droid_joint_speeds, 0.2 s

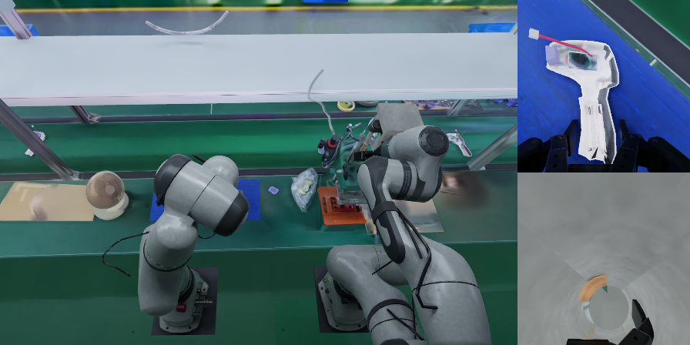R joints -4 -64 -7 -161 -3 125 -8, 343 -361 390, 46 -1 -89, -1 -100 1, 88. L joints 98 -23 -126 -164 -16 181 -62, 376 241 17, 22 23 -95, 73 -69 0, 50. Camera -200 38 1215, 51 -2 -86, -1 -100 2

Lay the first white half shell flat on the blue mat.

[0.00, 0.00, 0.00, 0.00, 0.00, 0.00, 0.00, 0.00, -1.00, 0.11, 0.99, -0.04, 0.00, -0.36, 0.01, 0.25]
